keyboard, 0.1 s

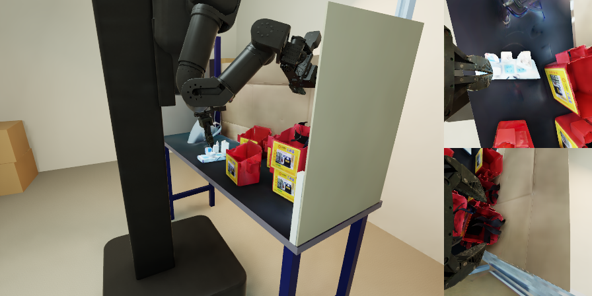R 359 104 874, 60 57 56, 68 0 -73, 95. L -61 406 1219, 20 98 0, 36 -7 -93, 0. Camera 489, 0 32 95, 100 0 0

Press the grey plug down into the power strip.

L> f3 s1
